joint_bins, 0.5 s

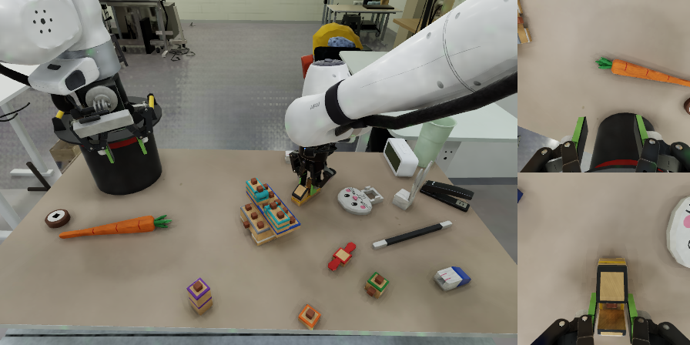R joints 39 18 -13 -115 5 132 72, 539 -141 34, 0 0 -100, -73 -68 0, 31. L joints -16 -24 -1 -133 -1 114 140, 425 271 222, 7 -4 -100, -46 89 -7, 54. Camera -64 7 562, 78 -1 -62, -1 -100 1

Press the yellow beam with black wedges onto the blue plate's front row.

128 128 128 128 128 128 127 0 128 128 128 128 128 128 128 168
